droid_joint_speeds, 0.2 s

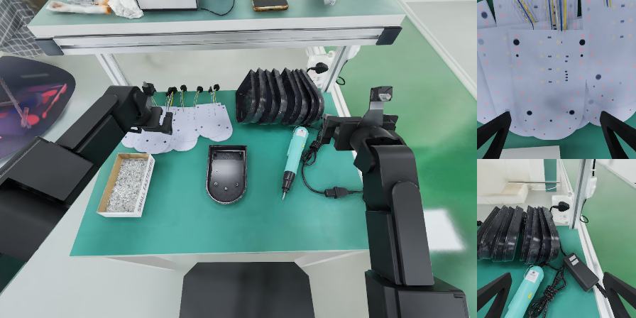R joints 2 5 -2 -112 -4 0 43, 555 -231 190, 92 -1 -39, 0 -100 1, 99. L joints 35 -29 -36 65 43 11 -74, 632 293 48, 18 -3 -98, -9 -100 2, 98. Torso joints 0. Base. Camera 218 24 581, 50 1 -87, 0 -100 -1

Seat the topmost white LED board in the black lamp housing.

[0.00, 0.00, 0.00, 0.00, 0.00, 0.00, 0.00, 0.01, 0.01, 0.00, -0.06, -0.23, 0.00, -0.04, 0.18, 0.00, 0.000, 0.000, 0.000, 0.00]
